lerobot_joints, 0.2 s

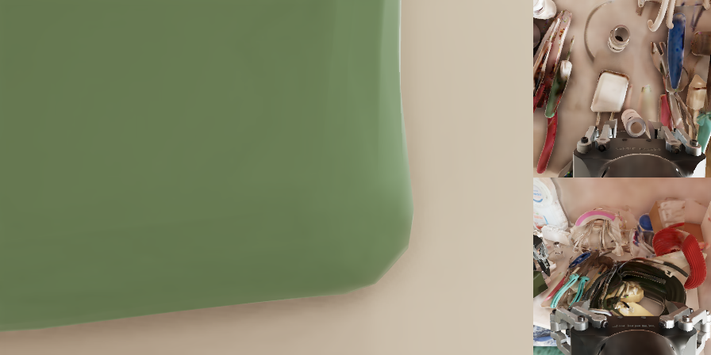R joints -111 77 72 135 17 -33 -38, 295 -342 179, 77 19 -61, 25 -97 2, 104. L joints -6 -74 58 -83 -151 23 -73, 426 -69 35, -1 -15 -99, -5 -99 15, 43. Camera 428 245 1142, -1 -24 -97, -100 4 0
{"right_j1.pos": -111.0, "right_j2.pos": 76.9, "right_j3.pos": 72.1, "right_j4.pos": 135.3, "right_j5.pos": 16.6, "right_j6.pos": -32.9, "right_j7.pos": -38.2, "right_grip.pos": 100, "left_j1.pos": -6.2, "left_j2.pos": -74.4, "left_j3.pos": 58.4, "left_j4.pos": -82.5, "left_j5.pos": -150.8, "left_j6.pos": 23.4, "left_j7.pos": -72.5, "left_grip.pos": 42}

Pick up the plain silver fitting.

{"right_j1.pos": -111.0, "right_j2.pos": 76.9, "right_j3.pos": 72.1, "right_j4.pos": 135.3, "right_j5.pos": 16.6, "right_j6.pos": -32.9, "right_j7.pos": -38.2, "right_grip.pos": 100, "left_j1.pos": -6.7, "left_j2.pos": -74.8, "left_j3.pos": 59.5, "left_j4.pos": -82.0, "left_j5.pos": -151.0, "left_j6.pos": 23.0, "left_j7.pos": -72.0, "left_grip.pos": 43}
